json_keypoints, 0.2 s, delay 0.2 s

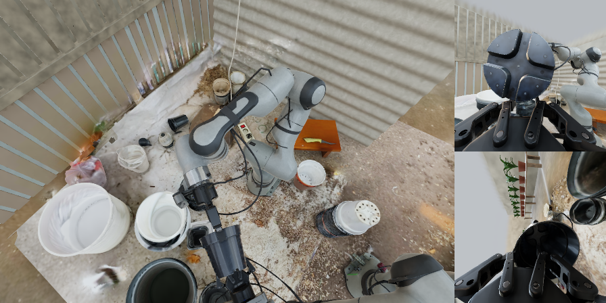R 381 -224 516, 32 94 -14, -5 -13 -99, 45. L 395 -186 407, -32 -93 18, -95 32 1, 47. Camera 416 -161 1224, -31 -34 -89, -74 67 0
{"right": {"points": [342.4, -336.4, 532.6, 382.8, -219.8, 547.8, 379.8, -228.4, 483.8]}, "left": {"points": [433.3, -74.5, 385.6, 364.0, -175.6, 407.5, 427.0, -197.1, 406.9]}}

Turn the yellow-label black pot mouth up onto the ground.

{"right": {"points": [342.1, -336.2, 531.7, 382.1, -219.8, 544.1, 379.2, -228.0, 484.6]}, "left": {"points": [433.4, -74.3, 388.2, 362.7, -174.8, 410.9, 428.7, -197.2, 410.3]}}
